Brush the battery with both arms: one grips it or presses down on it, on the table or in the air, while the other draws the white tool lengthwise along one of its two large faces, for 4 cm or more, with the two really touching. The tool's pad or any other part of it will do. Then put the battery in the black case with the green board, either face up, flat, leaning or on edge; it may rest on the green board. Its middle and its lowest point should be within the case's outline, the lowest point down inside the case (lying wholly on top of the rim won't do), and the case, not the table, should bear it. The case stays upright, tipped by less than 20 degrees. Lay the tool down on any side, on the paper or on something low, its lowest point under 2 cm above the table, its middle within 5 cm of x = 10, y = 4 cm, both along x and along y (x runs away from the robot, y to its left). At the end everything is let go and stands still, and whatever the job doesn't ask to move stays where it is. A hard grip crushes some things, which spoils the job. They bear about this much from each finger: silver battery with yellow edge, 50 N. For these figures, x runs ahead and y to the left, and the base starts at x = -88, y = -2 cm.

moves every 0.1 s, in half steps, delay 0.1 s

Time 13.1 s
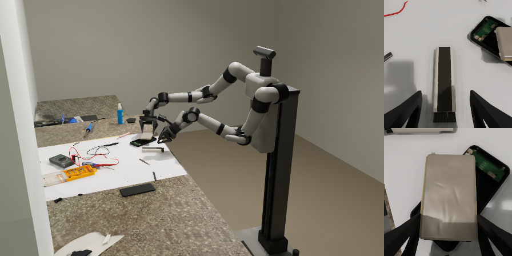C520 R435690750498575433400500504060e527640793 L454685709423563502503500600052e567671693

R499494491
R499498496
hold
hold
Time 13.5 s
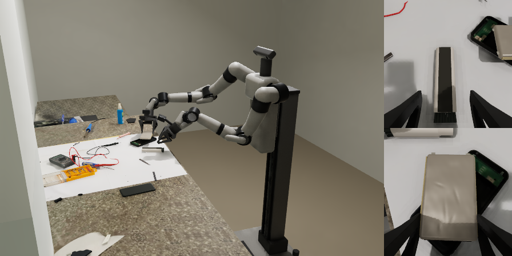C520 R435689748498574433400500503060e527640793 L454685709423563502503500600052e567671693

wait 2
L499510497
L497520497
L499544497501498498500
L501564496e520512523
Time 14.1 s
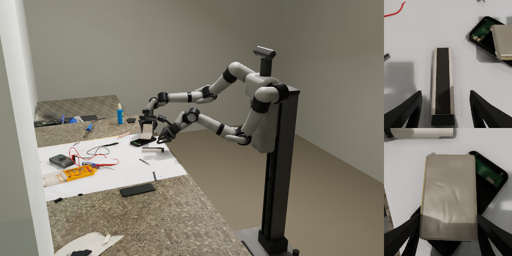C520 R435689748498574433400500503060e527640793 L453686710422563503504500600052e567671694

L504562495e523512528
L506546502
L501520504
L498514499
